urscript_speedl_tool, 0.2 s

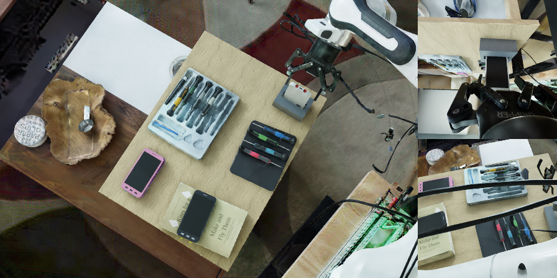R 262 1307 454, -42 62 -67, 85 0 -53, 88. Camera 1643, 0 97 24, 100 0 0

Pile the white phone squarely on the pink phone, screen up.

speedl(in_tool([0.000, 0.001, -0.003, -0.01, -0.02, 0.02]), a=5)
rq_move(1)
